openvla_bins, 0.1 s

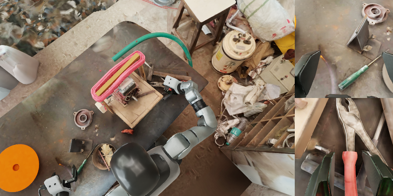R 107 -53 1029, -56 -2 83, 38 -89 24, 34. L -359 315 818, -27 -59 76, 93 -36 5, 82. Camera 1008, -1 -25 -97

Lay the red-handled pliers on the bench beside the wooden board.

128 128 128 128 128 128 92 128 128 128 128 128 128 255
